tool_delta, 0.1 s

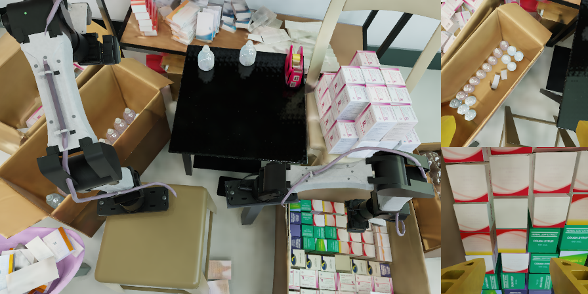R 503 1117 229, -1 100 1, -8 1 -100, 50. L -286 583 491, -3 89 46, 99 -2 10, 94. Camera 1202, 3 91 41, 100 -3 0

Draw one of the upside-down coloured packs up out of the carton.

R509498521500501500499
